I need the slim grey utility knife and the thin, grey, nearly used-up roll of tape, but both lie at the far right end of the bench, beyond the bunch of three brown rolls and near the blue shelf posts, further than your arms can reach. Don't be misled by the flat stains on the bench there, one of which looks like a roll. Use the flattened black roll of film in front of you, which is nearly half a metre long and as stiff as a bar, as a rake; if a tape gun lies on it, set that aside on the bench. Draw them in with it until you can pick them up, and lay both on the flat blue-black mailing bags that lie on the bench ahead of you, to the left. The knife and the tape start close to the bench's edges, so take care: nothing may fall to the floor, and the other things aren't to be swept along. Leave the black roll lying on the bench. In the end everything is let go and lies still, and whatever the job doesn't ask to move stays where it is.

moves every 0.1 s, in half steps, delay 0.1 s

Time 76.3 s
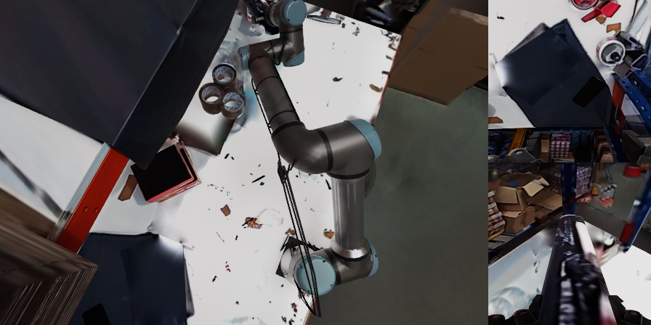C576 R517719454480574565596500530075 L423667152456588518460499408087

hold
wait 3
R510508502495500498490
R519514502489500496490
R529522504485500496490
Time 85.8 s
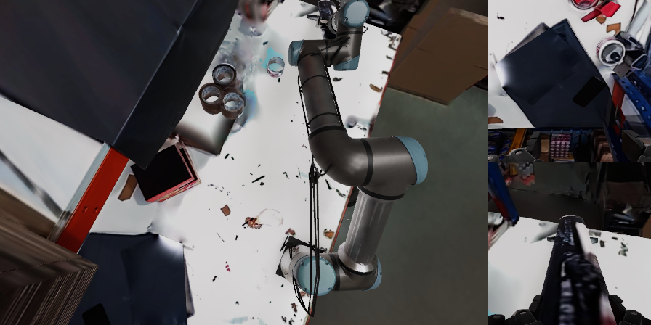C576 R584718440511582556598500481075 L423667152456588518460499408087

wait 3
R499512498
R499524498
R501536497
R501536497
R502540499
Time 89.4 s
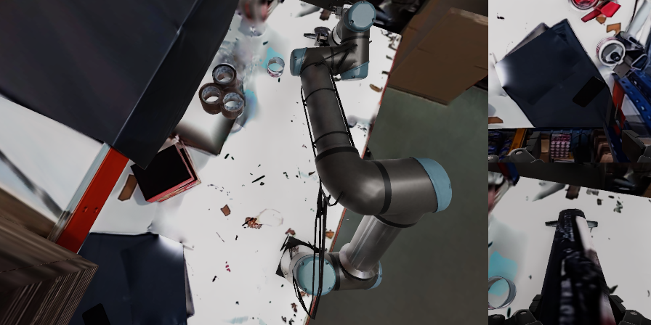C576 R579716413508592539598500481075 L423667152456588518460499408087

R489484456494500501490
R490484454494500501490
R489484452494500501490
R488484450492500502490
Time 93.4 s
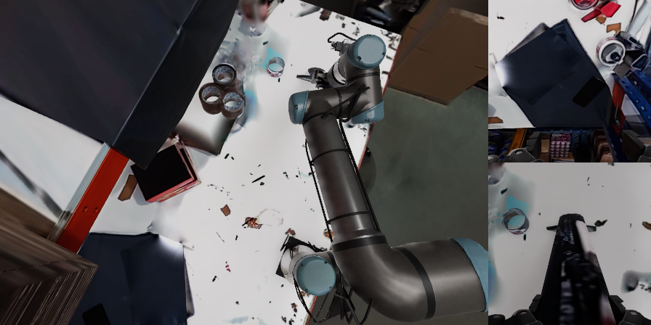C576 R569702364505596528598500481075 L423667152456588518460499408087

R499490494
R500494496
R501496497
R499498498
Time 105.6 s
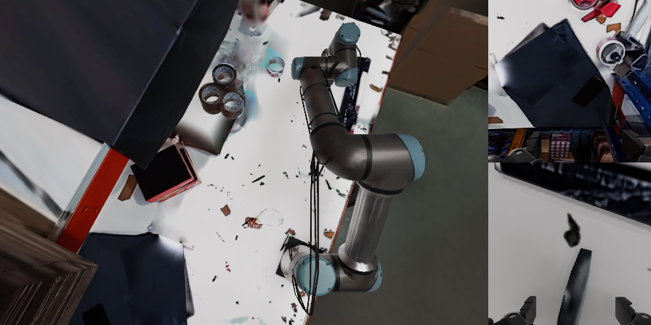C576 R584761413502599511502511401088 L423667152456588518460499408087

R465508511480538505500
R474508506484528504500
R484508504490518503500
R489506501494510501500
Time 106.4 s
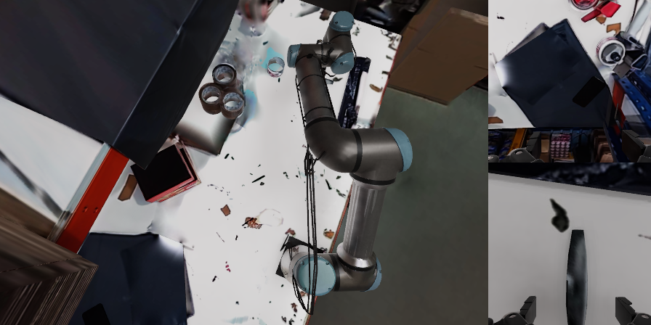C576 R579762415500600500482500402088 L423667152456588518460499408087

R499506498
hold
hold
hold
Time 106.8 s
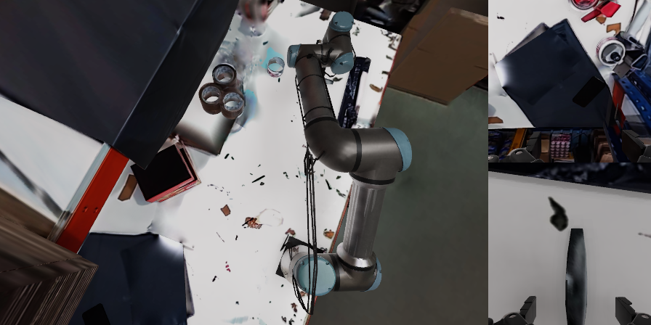C576 R579763414500600500481500402088 L423667152456588518460499408087

hold
hold
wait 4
R503508501500500500470
R504520498500500500470
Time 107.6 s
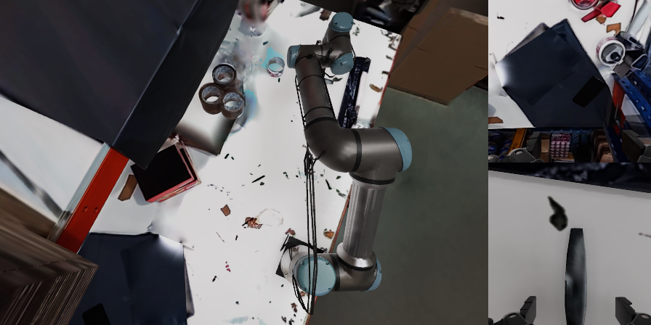C576 R579763414500600500482500402088 L423667152456588518460499408087

R504528498500500500470
R505540497
R507546496499500498478
R507546496499500498492
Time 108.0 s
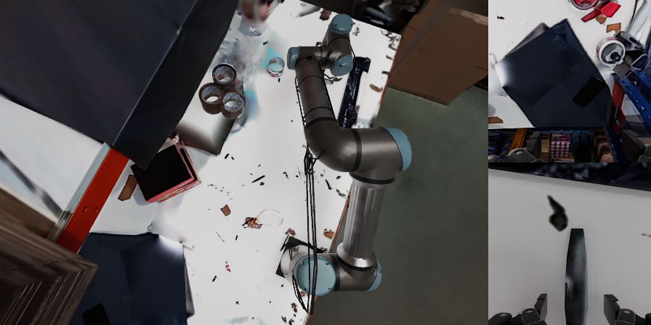C576 R579765414500600500482500402062 L423667152456588518460499408087

R505538497499500498460
R504526498500500500460
R501518497500500500460
R501510497
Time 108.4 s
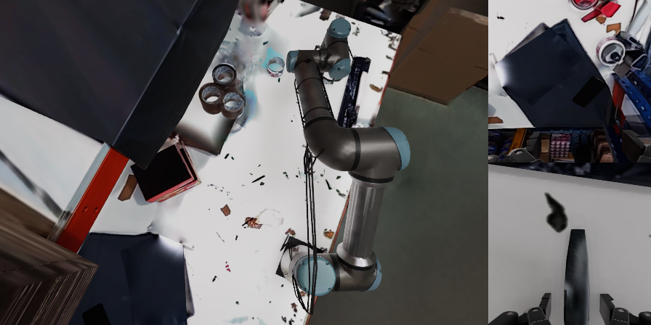C576 R580769414500600500482500402055 L423667152456588518460499408087

R501508497500500500460
R502506499500500500463
R502504499500500500471
R501504497498500501471
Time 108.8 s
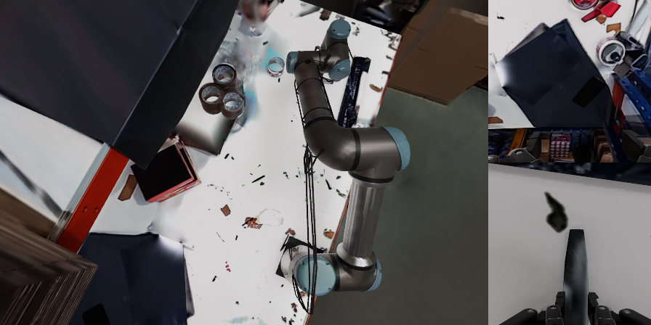C576 R580770414500600500482500402029 L423667152456588518460499408087

R501504497498500501471
R501504497
R501504497
R499504498
R499504498
R499492498
R499480498
R499468498
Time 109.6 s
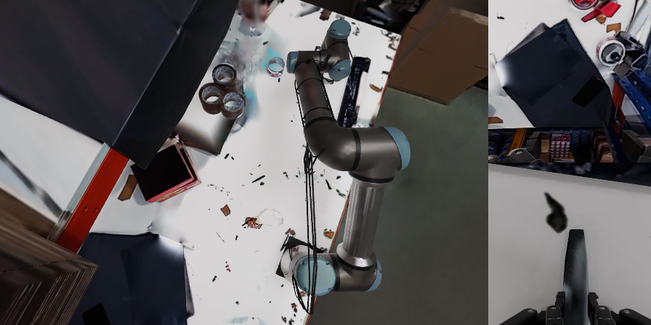C576 R580770414500600500482500402029 L423667152456588518460499408087

R500456500
R499446503
R499442503
R499442503
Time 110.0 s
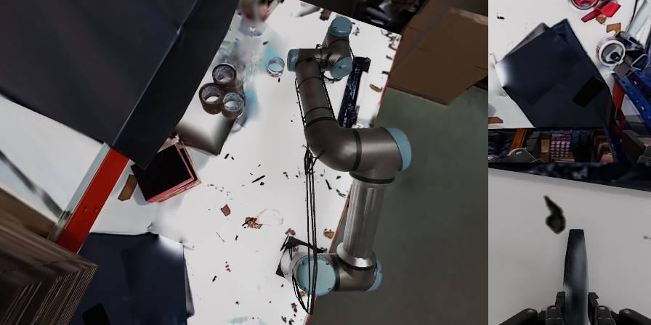C576 R580767413500600499482499402029 L423667152456588518460499408087

R499442503
R499454503
R499466503
R499476503
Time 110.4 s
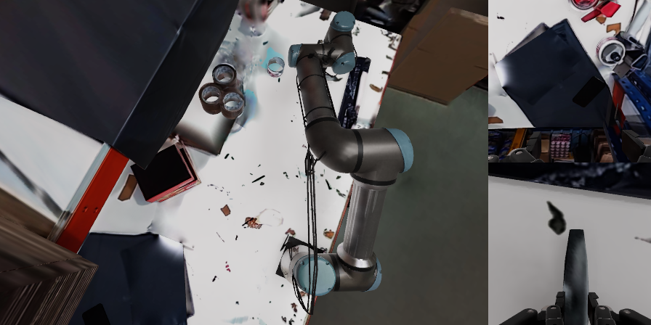C576 R580761413500600499482499402029 L423667152456588518460499408087

R499484503
R499488503
R501494502
hold
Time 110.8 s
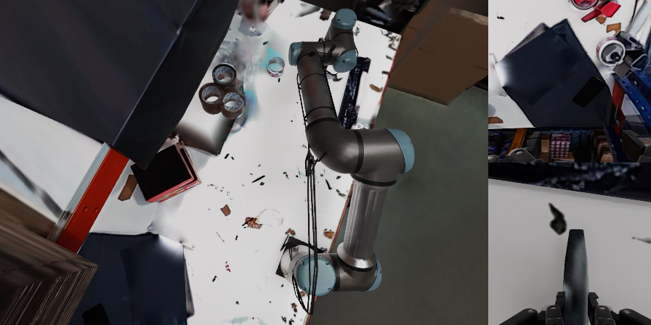C576 R580759414500600499482499402029 L423667152456588518460499408087

hold
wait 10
R487496497
R455478487500494500490
R406452469500486500490
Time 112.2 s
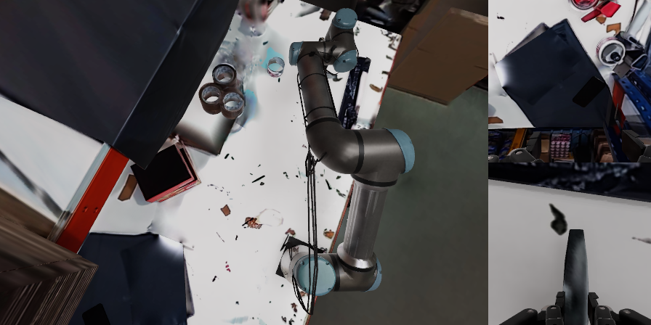C576 R580759414500600500482500402029 L423667152456588518460499408087

R347416445500476500490
R292382412502464499490
R324400421502468499490
R292384385502462499490
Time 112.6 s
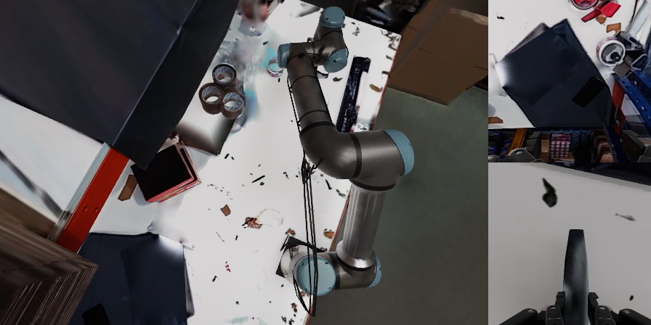C576 R564751408500600499490499400029 L423667152456588518460499408087

R268374346502454499490
R310396367502462499490
R289386322500454500490
R347416360500466500490
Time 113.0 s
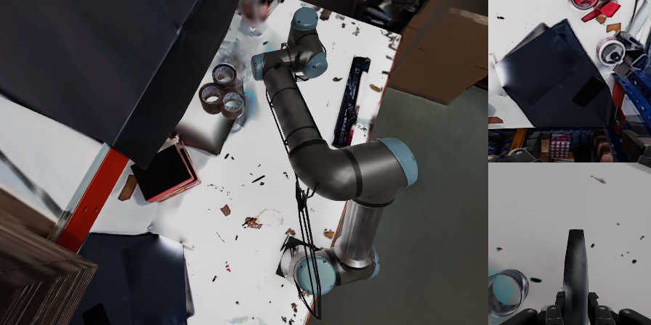C576 R539738393500600499507499400029 L423667152456588518460499408087

R328408309500456500490
R373430349501466502490
R353422292501456502490
R391442336501466502490
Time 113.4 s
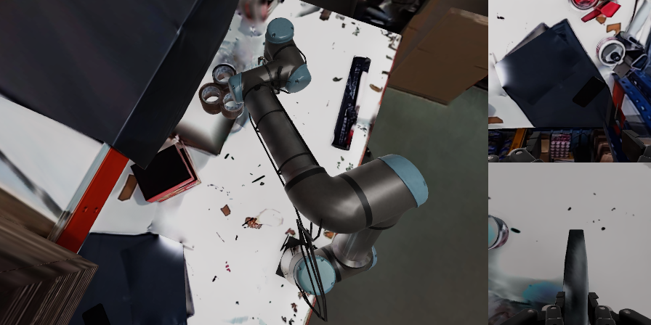C576 R521729376500600499521499402029 L423667152456588518460499408087

R380440278501454502490
R385446231501446502490
R411458274500454500490
R424468238500448500490
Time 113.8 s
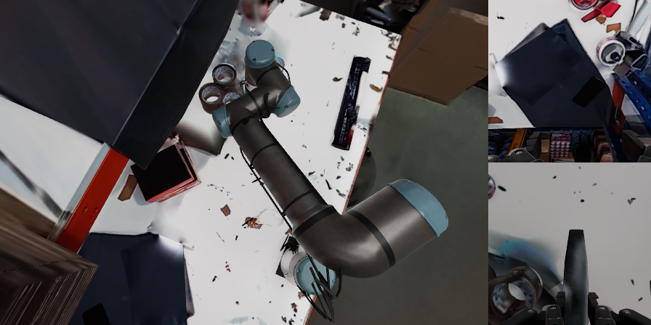C576 R505721348500600499540499408029 L423667152456588518460499408087

R450486223500444500490
R468494276500454500490
R487510265501450502490
R507526268501448502490
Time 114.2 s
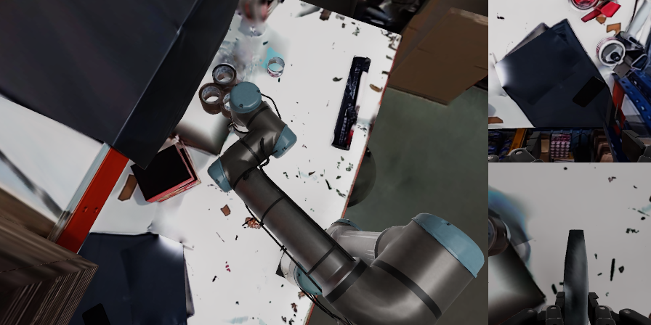C576 R497718320500600499557499418029 L423667152456588518460499408087

R522542267501446502490
R535552281501448502490
R543558310500452500490
R543556349500460500490
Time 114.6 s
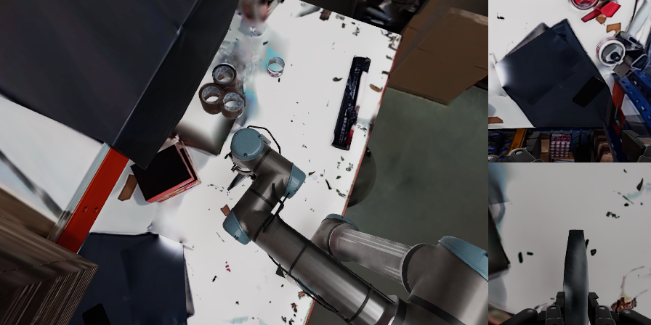C576 R499722290500600499575500433029 L423667152456588518460499408087

R534546394500470500490
R524530432500480500490
R514518462500488500490
R506508481
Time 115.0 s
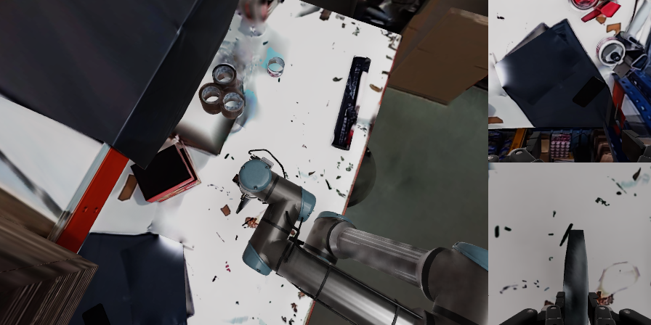C576 R503728275500600499583499444029 L423667152456588518460499408087

R503504492
R500500496
hold
hold
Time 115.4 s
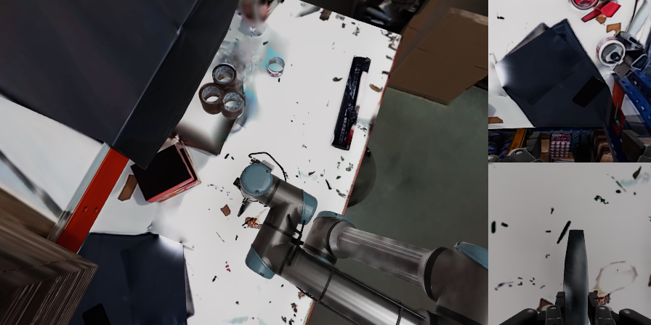C576 R504729273500600499584499446029 L423667152456588518460499408087

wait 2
R486500498500498500490
R445504494500488500490
R385512480500474500490
R310524457501456502490
R244540418501438502490
R283536423501448502490
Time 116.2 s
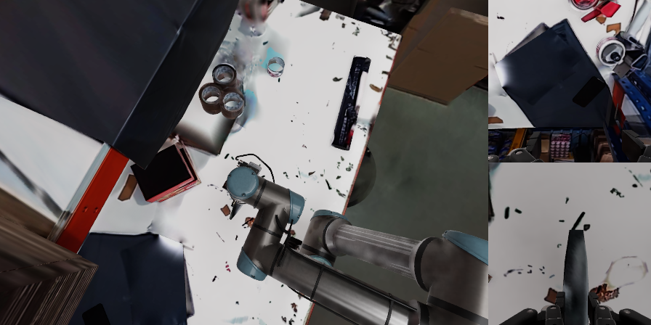C576 R495729272500600499588499452029 L423667152456588518460499408087

R248554381500438500490
R314544401500454500490
R280566351500442500490
R334554380500456500490
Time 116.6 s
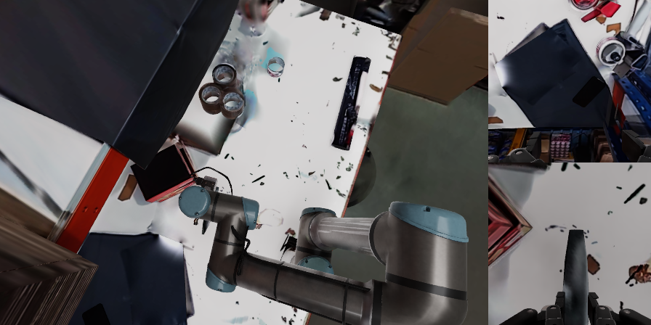C576 R464735259500600500597500477029 L423667152456588518460499408087

R303578321500444500490
R352564357500456500490
R331588303500446500490
R374570344500460500490
